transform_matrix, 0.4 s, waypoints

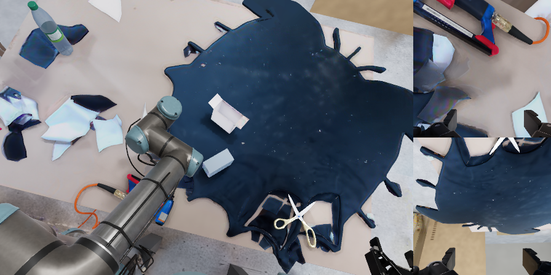R 373 -370 417, 84 -1 -54, 1 100 0, 87. L 452 413 102, -28 34 -90, -26 87 41, 88. Camera 274 149 1055, 30 4 -95, 34 -94 7
right matrix: -0.543 0.012 0.840 0.373 0.007 1.000 -0.010 -0.370 -0.840 0.001 -0.543 0.417; gripper: 0.087
left matrix: -0.926 -0.258 -0.275 0.452 -0.345 0.875 0.341 0.413 0.153 0.411 -0.899 0.102; gripper: 0.088

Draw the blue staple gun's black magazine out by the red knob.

left matrix: -0.489 -0.867 -0.096 0.341 -0.870 0.493 -0.020 0.444 0.065 0.073 -0.995 0.063
